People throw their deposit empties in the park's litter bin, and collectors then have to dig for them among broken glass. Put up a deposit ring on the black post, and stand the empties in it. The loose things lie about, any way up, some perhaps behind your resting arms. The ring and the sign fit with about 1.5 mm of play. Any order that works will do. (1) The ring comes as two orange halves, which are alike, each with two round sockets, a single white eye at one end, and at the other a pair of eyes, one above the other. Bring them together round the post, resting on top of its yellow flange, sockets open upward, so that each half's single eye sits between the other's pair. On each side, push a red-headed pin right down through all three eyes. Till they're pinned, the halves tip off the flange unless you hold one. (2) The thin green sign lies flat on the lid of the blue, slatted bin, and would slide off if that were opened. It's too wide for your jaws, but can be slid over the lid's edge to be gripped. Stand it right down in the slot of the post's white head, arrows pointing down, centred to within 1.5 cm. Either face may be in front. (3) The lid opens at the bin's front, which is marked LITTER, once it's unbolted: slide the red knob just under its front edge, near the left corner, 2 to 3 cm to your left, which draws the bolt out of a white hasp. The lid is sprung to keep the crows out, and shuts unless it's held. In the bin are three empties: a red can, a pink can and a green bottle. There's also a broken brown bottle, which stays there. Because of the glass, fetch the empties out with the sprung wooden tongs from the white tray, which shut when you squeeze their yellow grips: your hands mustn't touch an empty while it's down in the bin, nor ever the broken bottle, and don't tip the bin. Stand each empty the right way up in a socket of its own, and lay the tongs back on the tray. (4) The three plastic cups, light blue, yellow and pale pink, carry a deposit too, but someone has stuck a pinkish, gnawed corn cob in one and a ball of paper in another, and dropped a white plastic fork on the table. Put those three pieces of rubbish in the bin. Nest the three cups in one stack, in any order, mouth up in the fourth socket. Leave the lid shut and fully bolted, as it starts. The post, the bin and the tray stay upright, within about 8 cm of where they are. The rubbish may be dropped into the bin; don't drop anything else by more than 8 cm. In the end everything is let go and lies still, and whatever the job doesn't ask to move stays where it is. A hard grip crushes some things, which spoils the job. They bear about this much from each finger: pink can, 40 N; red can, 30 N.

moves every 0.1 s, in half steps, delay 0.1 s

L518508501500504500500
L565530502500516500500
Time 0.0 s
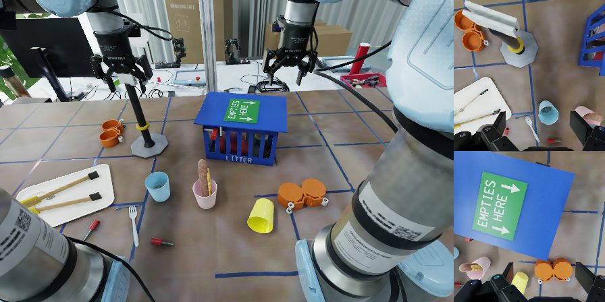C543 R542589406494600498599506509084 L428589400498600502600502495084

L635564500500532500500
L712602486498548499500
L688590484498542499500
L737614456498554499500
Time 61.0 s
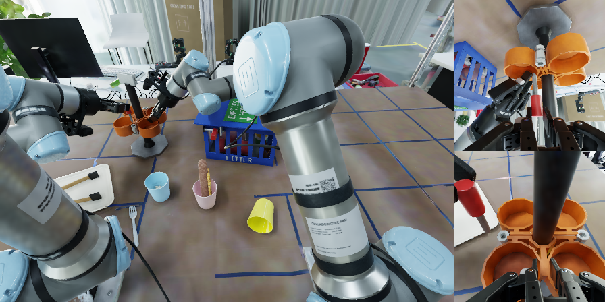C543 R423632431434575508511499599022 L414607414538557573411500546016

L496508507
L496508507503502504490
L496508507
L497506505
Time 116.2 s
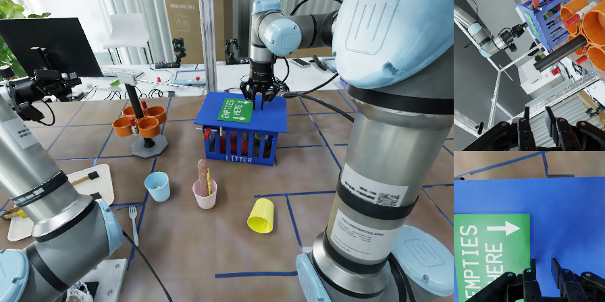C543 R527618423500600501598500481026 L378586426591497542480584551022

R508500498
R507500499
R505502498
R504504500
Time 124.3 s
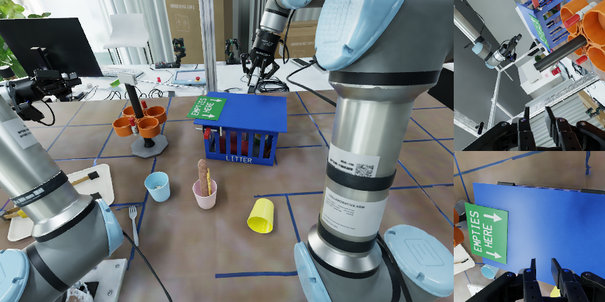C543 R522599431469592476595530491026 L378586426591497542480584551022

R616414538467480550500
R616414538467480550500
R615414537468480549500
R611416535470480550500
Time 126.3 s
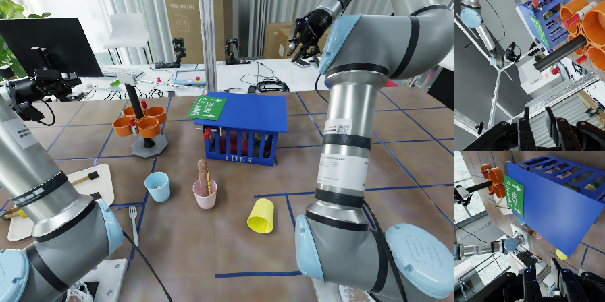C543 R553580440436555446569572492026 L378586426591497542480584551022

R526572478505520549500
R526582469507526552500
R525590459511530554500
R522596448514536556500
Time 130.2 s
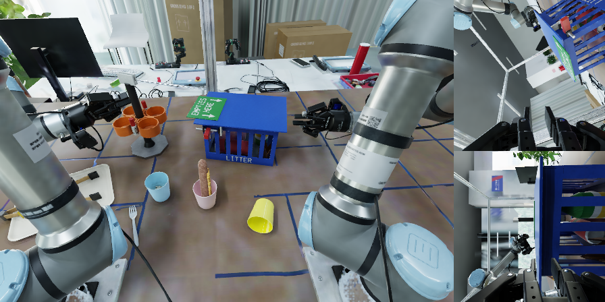C543 R556620411400500510500600500026 L426593403588487545488586549022

L579518441
L548510463
L527506481
L513502489
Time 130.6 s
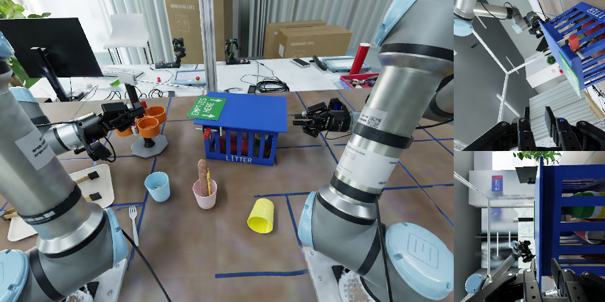C543 R556620411400500510500600500026 L437596395588487546488587547022

L507502495
L504500497
hold
hold
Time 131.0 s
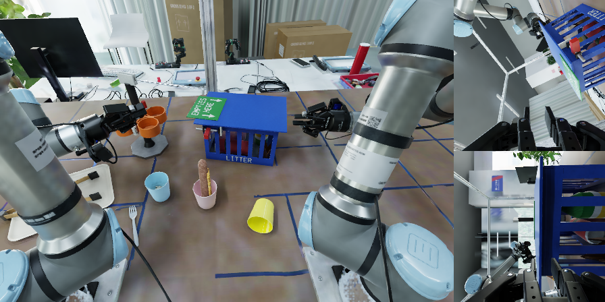C543 R556620411400500510500600500026 L438596394588487546488587547022

L503504502
L509516509493500501500
L520536518485500503500
L531558531477498503500
L542578544468496505500
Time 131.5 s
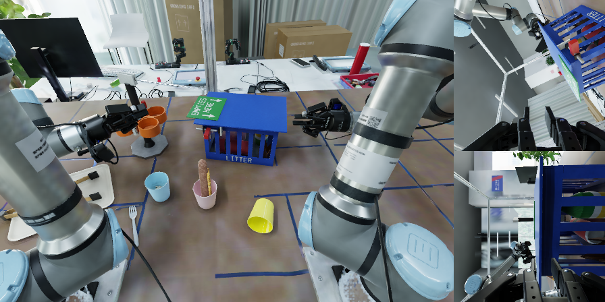C543 R556621411400500510500600500026 L439598395588488546488588545022

L553590557461492504500
L559596567458490502500
L564594577457486499500
L567586581457482494500
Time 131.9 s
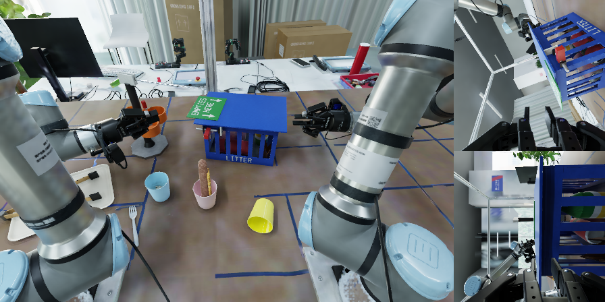C543 R556621411400500510500600500026 L445608401587497549485594531022

L567574585460478489500
L568558584463478484500
L565540580467476477500
L561524571472478475500
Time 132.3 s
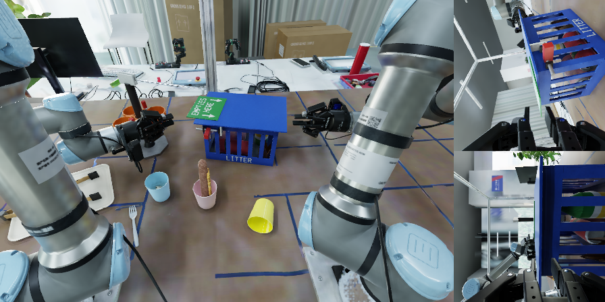C543 R556621411400500510500600500026 L454617411583504556486598514022

L554512560478480474500
L544504548483484477500
L533500535487490482500
L521498523492494486500
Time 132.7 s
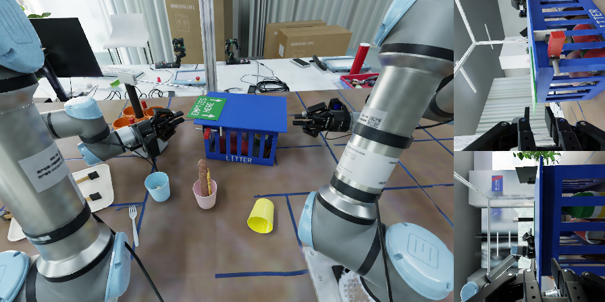C543 R556621411400500510500600500026 L460619418578502563495600503022

L513500514495496493500
L505500507
L503502504
hold
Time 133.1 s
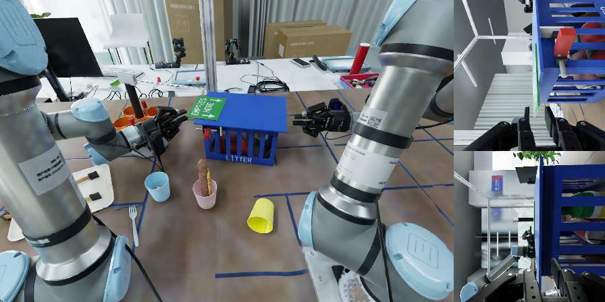C543 R556621411400500510500600500026 L463619420577500564499600500022

hold
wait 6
L506498506
L510498510
L514498512
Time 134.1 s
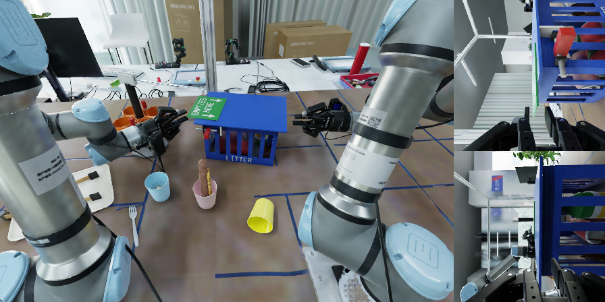C543 R556621411400500510500600500026 L463619421576500564500600500022

L516500516
L517500514
L517500514
L517500514
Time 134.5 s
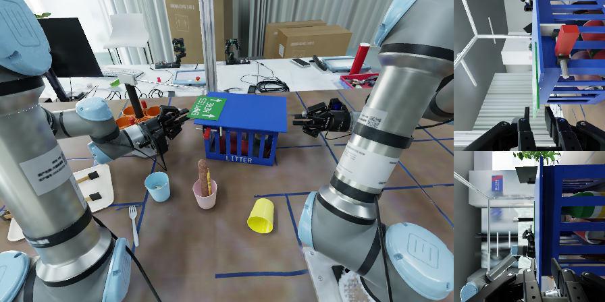C543 R556621411400500510500600500026 L465619422576500564500600500022

L516498513
L514498512
L512498511
L510500510
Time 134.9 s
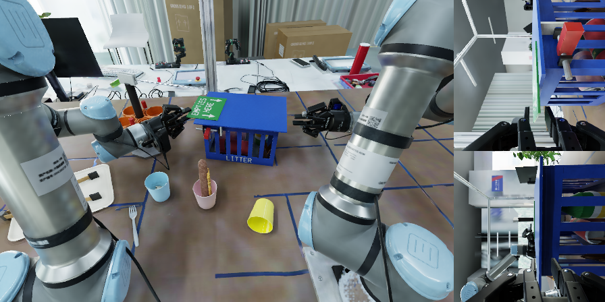C543 R556621411400500510500600500026 L466619424576500564500600500022

L510500510
L509500508
L508500507
L508500507
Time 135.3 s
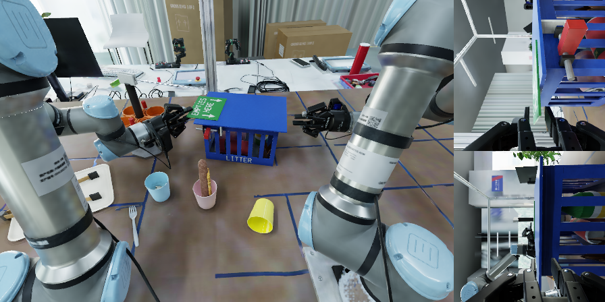C543 R556621411400500510500600500026 L468619425576500564500600500022

L508500507
L506500506
L506498506
L506498506
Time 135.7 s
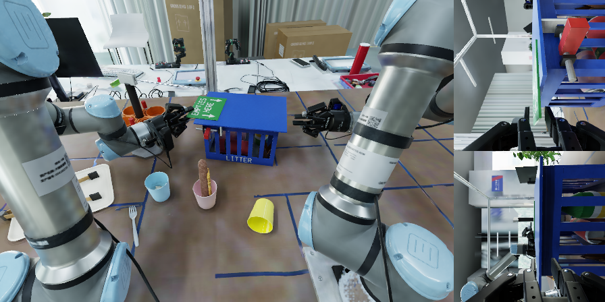C543 R556621411400500510500600500026 L468619425576500564500600500022

L506498506
L508500507
L508500507
L508500507
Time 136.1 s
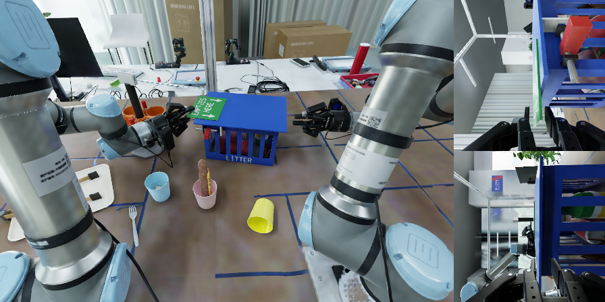C543 R556621411400500510500600500026 L469619426576500564500600500022

L506500506
L504500505
L503500502
L502500501500500500478
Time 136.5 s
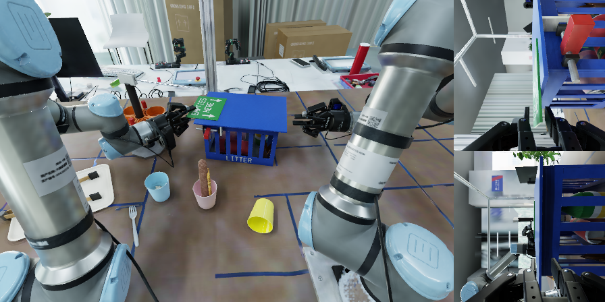C543 R556621411400500510500600500026 L470619427576500564500600500022

L502498501500500500478
L500498500500500500478
hold
L500500500500500500487
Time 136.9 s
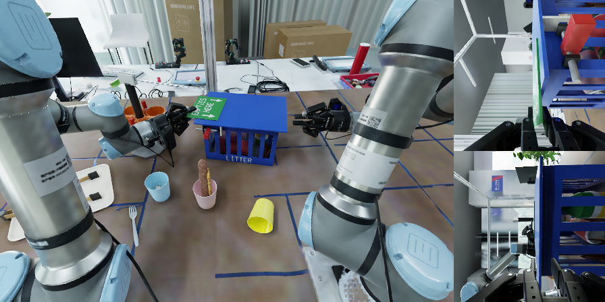C543 R556621411400500510500600500026 L470619427576500564500600500009

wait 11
L500478500
L499458497
L496420486502508508497
L494390478504516518497
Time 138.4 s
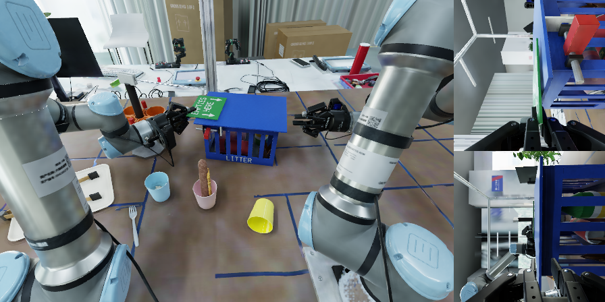C543 R556621411400500510500600500026 L470618427577501564500600500004

L490370465507526529497
L487358454507532536497
L485352448509536542497
L484350443509538542497
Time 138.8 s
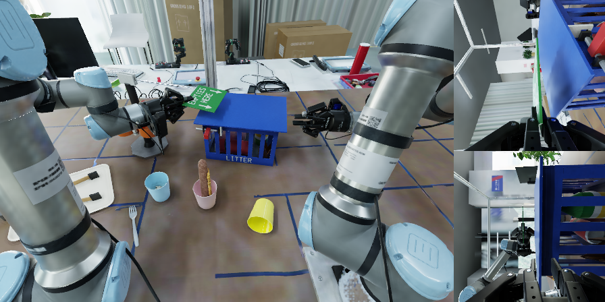C543 R556621411400500510500600500026 L469604423582508557489599502004

L485366448509534537497
L487380454507530532497
L489410466505522524497
L494438478503516515497
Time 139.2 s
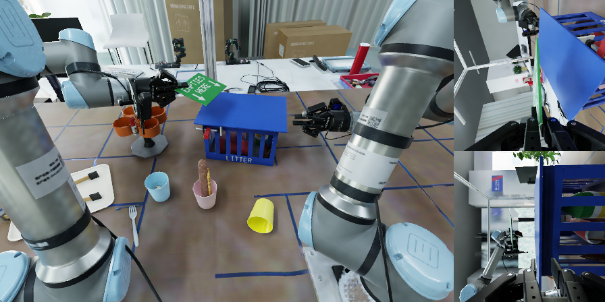C543 R556621411400500510500600500026 L468590418586520547474596508004

L495464488502508508497
L498482495503504504497
L498492499
L498496499
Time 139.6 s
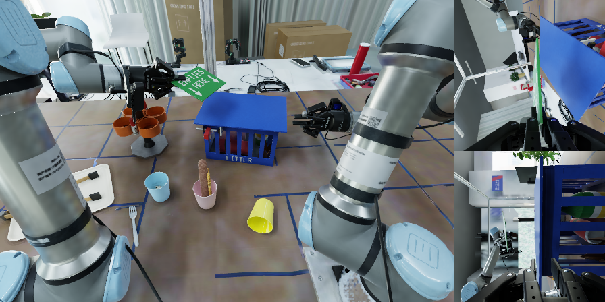C543 R556621411400500510500600500026 L467584415587523543470595510004

hold
hold
L499492506503502499497
L496472523512504495497
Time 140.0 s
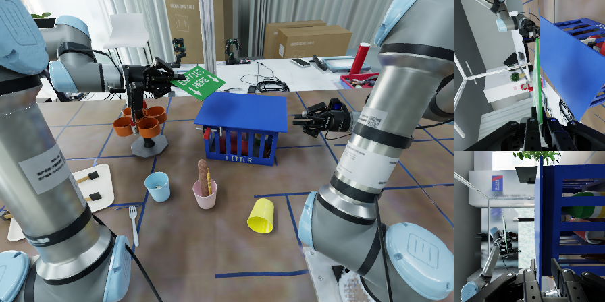C543 R556621411400500510500600500026 L467583415587523542470595511004

L492440543527510492497
L483404564545518489497
L473370577563526485497
L462346580581538486497
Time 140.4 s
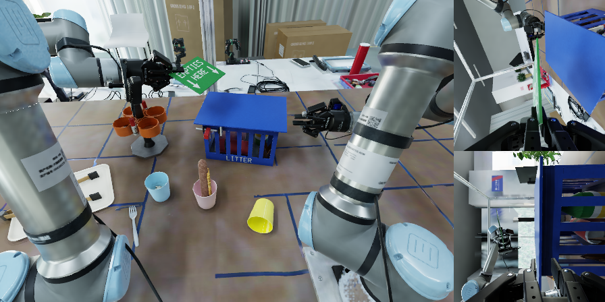C543 R556621411400500510500600500026 L466577420590516541473594521004

L449334570595548486497
L434340552604560494497
L418360532613568503497
L400394511615576516497
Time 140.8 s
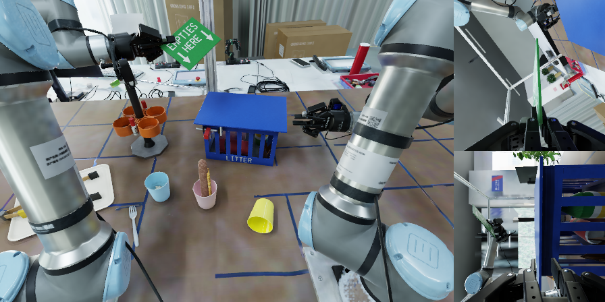C543 R556621411400500510500600500026 L461557429596498527486580559004

L378436496614582529497
L359480490611582544497
L338520494604580556497
L322550503595574567497
